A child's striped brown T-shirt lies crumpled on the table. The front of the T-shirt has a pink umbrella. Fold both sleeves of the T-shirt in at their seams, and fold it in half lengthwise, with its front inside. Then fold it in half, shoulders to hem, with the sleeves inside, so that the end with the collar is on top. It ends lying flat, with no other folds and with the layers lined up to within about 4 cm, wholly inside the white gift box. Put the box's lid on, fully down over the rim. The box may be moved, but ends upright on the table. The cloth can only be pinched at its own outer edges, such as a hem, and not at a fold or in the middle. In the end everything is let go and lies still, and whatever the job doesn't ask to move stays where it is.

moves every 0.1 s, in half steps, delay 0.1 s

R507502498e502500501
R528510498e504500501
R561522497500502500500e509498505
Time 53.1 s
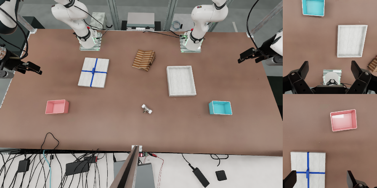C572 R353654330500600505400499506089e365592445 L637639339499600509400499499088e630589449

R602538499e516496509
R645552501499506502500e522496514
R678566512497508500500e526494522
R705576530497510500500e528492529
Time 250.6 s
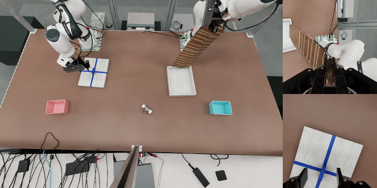C572 R391712368500600500402500478056e352590467 L593629397503582557507442582012e635588459

hold
hold
hold
hold
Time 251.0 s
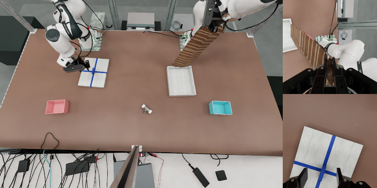C572 R391712368500600500402500478056e352590467 L593629397503582557507442582012e635588459

hold
hold
hold
hold
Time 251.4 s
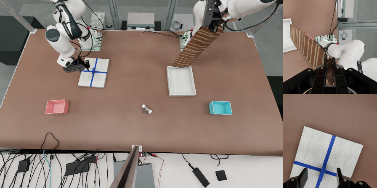C572 R391712368500600500402500478056e352590467 L593629397503582557507442582012e635588459

hold
hold
hold
hold
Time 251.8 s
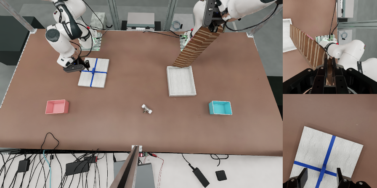C572 R391712368500600500402500478056e352590467 L593629397503582557507442582012e635588459

hold
hold
hold
hold
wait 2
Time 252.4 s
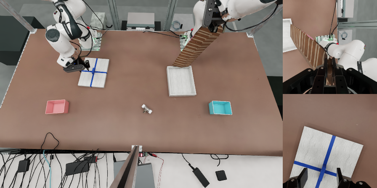C572 R391712368500600500402500478056e352590467 L593629397503582557506443582012e635588459

hold
hold
hold
hold
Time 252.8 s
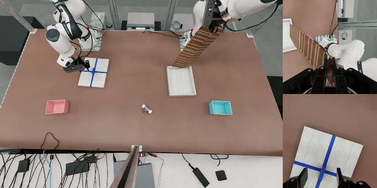C572 R391712368500600500402500478056e352590467 L593629397503582557506443582012e635588459

hold
hold
hold
hold
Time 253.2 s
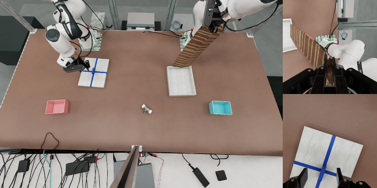C572 R391712368500600500402500478056e352590467 L593629397503582557506443582012e635588459

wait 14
L498518487
L497536473
L497556458498500499490
L493574447
L495584442
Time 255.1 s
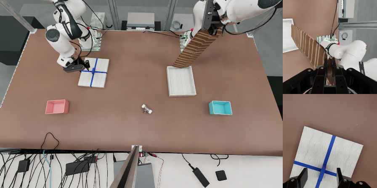C572 R391712368500600500402500478056e352590467 L593633394502582558506442582012e633588457

L497586442500504497490
L500586442
L500584442
L500582439
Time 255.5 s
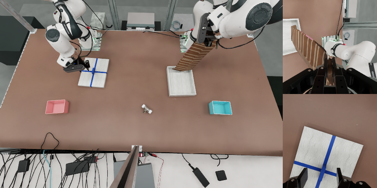C572 R391712368500600500402500478056e352590467 L591644385503581558506442581012e629589452

L500580439
L500578439498500499490
L500576436
L498574435
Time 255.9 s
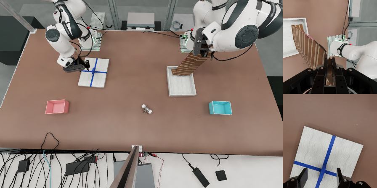C572 R391712368500600500402500478056e352590467 L590655377505581558505442581012e623590446

L495572432
L492570430497496503490
L488570429499496504490
L485570429500494506490
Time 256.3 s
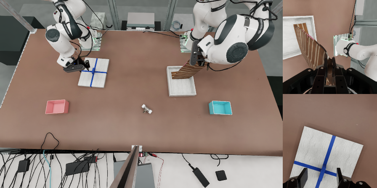C572 R391712368500600500402500478056e352590467 L590665369507582557505442582012e617593439

L485570429500494506490
L485570426500494506490
L483570425500494506490
L485568423500494506490
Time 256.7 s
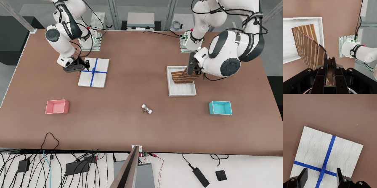C572 R391712368500600500402500478056e352590467 L588675360506582558503442582012e611597432

L485568423500494506490
L485568420500494506490
L486564422499494507490
L489548437499494507490
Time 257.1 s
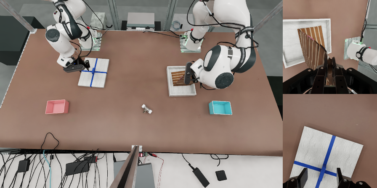C572 R391712368500600500402500478056e352590467 L586684351505581558501442581012e605604423

L490540441499496507490
L489532448499496507490
L490528451499496507490
L491526458499496507490
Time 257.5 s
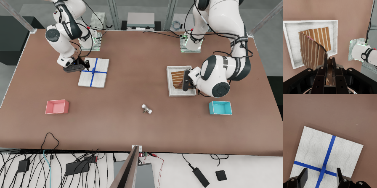C572 R391712368500600500402500478056e352590467 L585690344504582557501443582012e602610416

L494520468502496507490
L497518473502496507490
L497514476502496507490
L497514476502496507490
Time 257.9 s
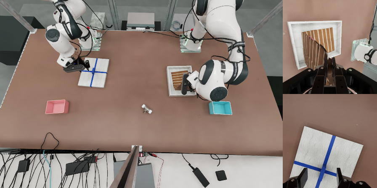C572 R391712368500600500402500478056e352590467 L584693339505582557500443582012e601613413

L496514478503496508490
L497514479503496508490
L499514480503496508490
L500510484502496507490
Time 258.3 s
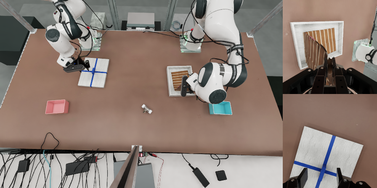C572 R391712368500600500402500478056e352590467 L583695337505582557500443582012e600616411

L501506487501496508490
L499504492502496510490
L500502494502496510490
L501504496503496508490
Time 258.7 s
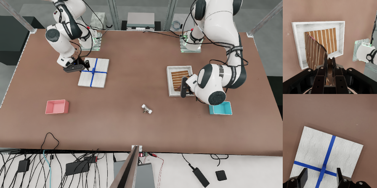C572 R391712368500600500402500478056e352590467 L583695336505582557500443582012e600617409

L501504496503496508490
L502504494502496507490
L501502496
hold
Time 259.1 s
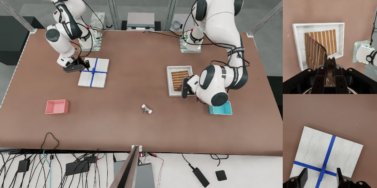C572 R391712368500600500402500478056e352590467 L583696335501582558500442582012e601617409

hold
hold
hold
hold
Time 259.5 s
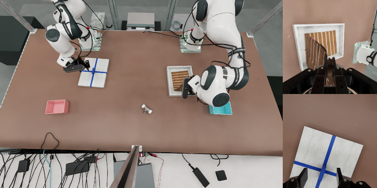C572 R391712368500600500402500478056e352590467 L583696335500582558501442582012e602617408

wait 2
L500514521
L497526540497498497490
L493540563494498495490
L494546580491496495490
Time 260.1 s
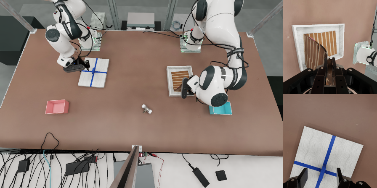C572 R391712368500600500402500478056e352590467 L582698336501582558501442582012e601617409

L497546595490496494490
L504544602490496494490
L507546602487496494490
L510550599484494494490
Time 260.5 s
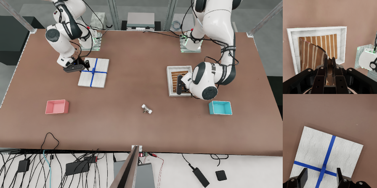C572 R391712368500600500402500478056e352590467 L578706345501583555499445583012e600610417

L509556596481494494490
L509560593481494494490
L509560593480496496490
L509560590478496494490
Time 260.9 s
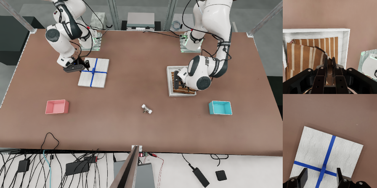C572 R391712368500600500402500478056e352590467 L577716355501587549495451587012e602603426

L508560589476494495490
L505560589474492496490
L505558589473492498490
L505558589470492498490
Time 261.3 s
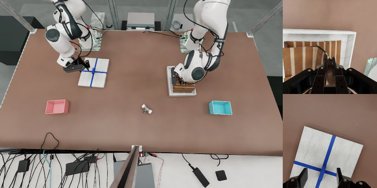C572 R391712368500600500402500478056e352590467 L576727364501592540490460591012e605598433

L503556588470492498490
L500554588469490499490
L500546582472492499490
L499540574475492502490
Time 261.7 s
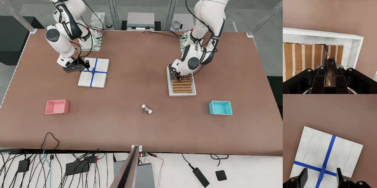C572 R391712368500600500402500478056e352590467 L576738372501596527484473595012e608595439

L500534567477494502490
L498532560477494502490
L498532557477494502490
L497532556479494503490
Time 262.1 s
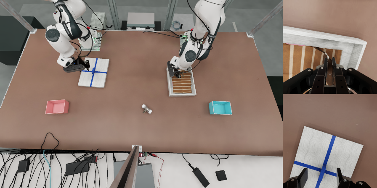C572 R391712368500600500402500478056e352590467 L575746379501598517479483596012e609594442

L497530556479494503490
L495528554480494504490
L494516543486496504490
L494506534492498503490
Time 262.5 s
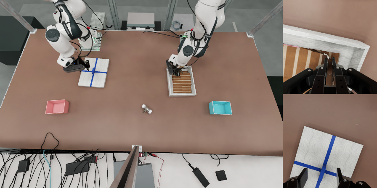C572 R391712368500600500402500478056e352590467 L575751384501600508475493597012e608594443

L495496524496498505515
L494494519496498505515
L494494519496500505515
L494494519496500505507
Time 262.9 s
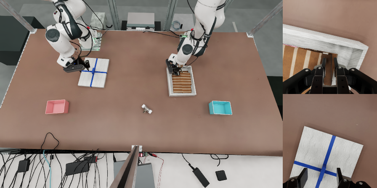C572 R391712368500600500402500478056e352590467 L575752385501600506475494597023e607594443

L494494522
L494492519
L494490513
L498490506
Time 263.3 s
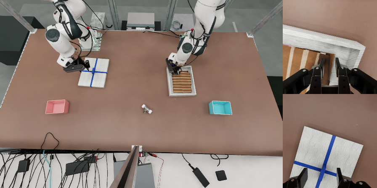C572 R391712368500600500402500478056e352590467 L575753387500600505475495597027e608593444

L499494502
hold
hold
L503482497
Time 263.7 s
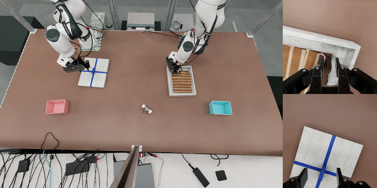C572 R391712368500600500402500478056e352590467 L574751388499600505475495597027e610592445

L503460497497500497500
L503428497494500498500
L506402500494500498500
L507402504
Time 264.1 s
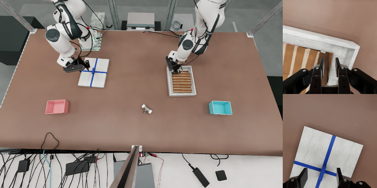C572 R391712368500600500402500478056e352590467 L574747387500600502474498597027e615591447

L509414505496502499500
L514446502
L518474500
L520492496
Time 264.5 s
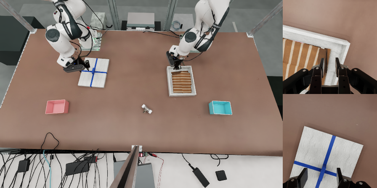C572 R391712368500600500402500478056e352590467 L572735388498600501474499597027e628589454

L519502493498502493500
L518502489498502493500
L516500488498502493500
L513500488
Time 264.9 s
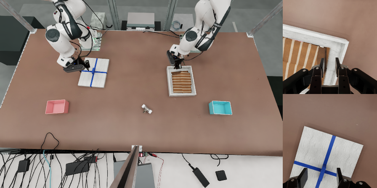C572 R391712368500600500402500478056e352590467 L573734389498600500474499597027e630588455

L508500491
L504498493
L500498494
L497498495
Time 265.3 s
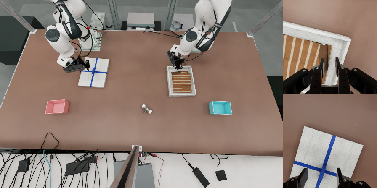C572 R391712368500600500402500478056e352590467 L575734388500600500475500597027e630588455

L498500496
hold
hold
hold
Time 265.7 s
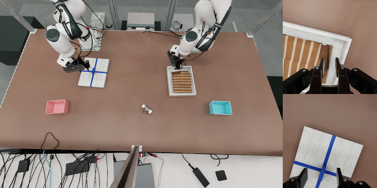C572 R391712368500600500402500478056e352590467 L575734387500600500475500597027e630588455

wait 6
L504504495e496500499
L515504486e496500499
L534502474500504500500e494500500
L557502456500508500500e493500502
L577502442499512502500e492500501
L595502437499514502500e490500499
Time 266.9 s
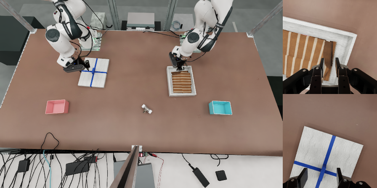C572 R391712368500600500402500478056e352590467 L580734384502600500476501597027e629588455

L606504436500516503500e490500496
L613506440500516503500e488500492
L618508444500516503500e489502488
L620510451502516504500e490502484
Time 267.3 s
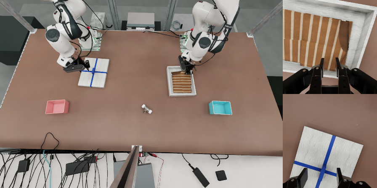C572 R391712368500600500402500478056e352590467 L598734375503600500484501599027e629588456

L616512458500516506500e493502481
L610512465500516506500e494502479
L600512473499514507500e496502480
L584510480498512506500e497502482
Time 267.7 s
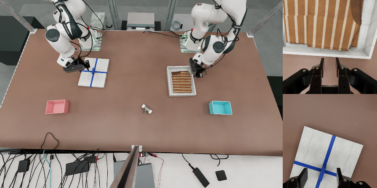C572 R391712368500600500402500478056e352590467 L617736370503600501491499600027e628589454

L564508484498510506500e500502484
L539506486498508506500e501502487
L516504488498504506500e501502490
L499502489498502506500
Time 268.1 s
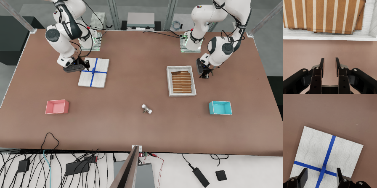C572 R391712368500600500402500478056e352590467 L628737369502600502496499600027e628589453

L494502489498502506500
L492502491496502505500
L495502490496502505500
L495502490496502505500
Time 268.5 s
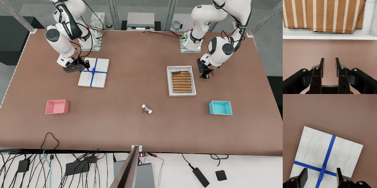C572 R391712368500600500402500478056e352590467 L628737368502600501497499600027e628589452

L498502493
L500502497
hold
hold
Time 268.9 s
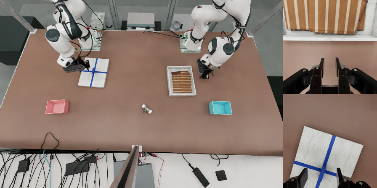C572 R391712368500600500402500478056e352590467 L628737367500600500497500600027e628589452

hold
hold
L499522502500500500540
L499546502500500500540
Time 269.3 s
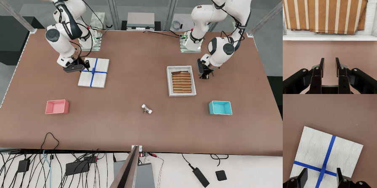C572 R391712368500600500402500478056e352590467 L628737367500600500497500600027e628589451

L500574503502500501540
L499596504503500500540
L499592504503500500538
L492580503503500500526
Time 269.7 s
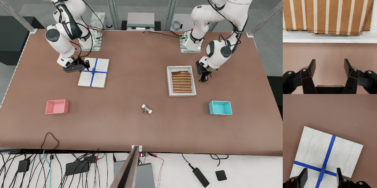C572 R391712368500600500402500478056e352590467 L628746367500600499497501600069e628591443

L483564501503500500514
L470542495
L461524493
L453512493
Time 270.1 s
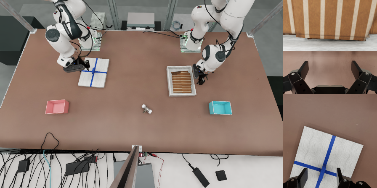C572 R391712368500600500402500478056e352590467 L627756368500600501498499600089e627595432

L449502495
L446500498
L446498501
L448498502
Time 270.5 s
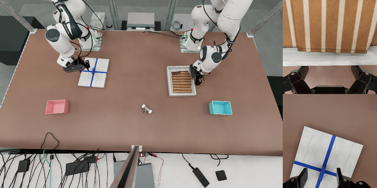C572 R391712368500600500402500478056e352590467 L621757368500600501499499600089e625596430

L444500504
L425500507
L406500508
L393500510
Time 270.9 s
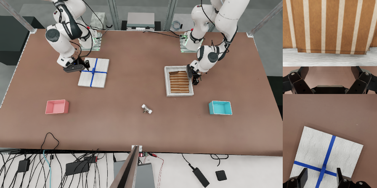C572 R391712368500600500402500478056e352590467 L614757368500600501498499600089e623596430

L386500512
L401500510
L404502509
L406502511
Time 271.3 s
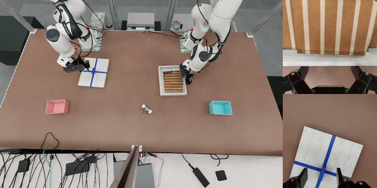C572 R391712368500600500402500478056e352590467 L599757370499600500497500600089e619596431

L416502509
L411500510
L407500512
L416500512
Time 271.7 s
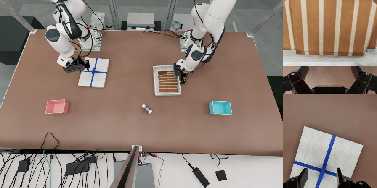C572 R391712368500600500402500478056e352590467 L587757371498600500497500600089e614597430

L410500512
L406502511
L414500510
L409502511
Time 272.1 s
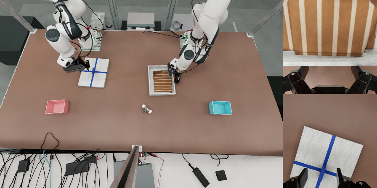C572 R391712368500600500402500478056e352590467 L575757372498600500497500600089e610598430

L406502511
L420500510
L430500508
L439500506
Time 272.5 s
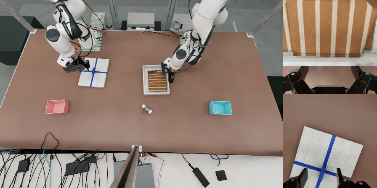C572 R391712368500600500402500478056e352590467 L562757374498600501497499600089e606599430

L476482503
L509464502
L533452502
L546440503
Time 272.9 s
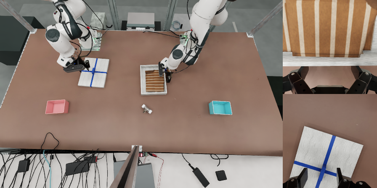C572 R391712368500600500402500478056e352590467 L558757374498600501497499600089e604600430

L541444504
L533454510
L525464517
L518474519
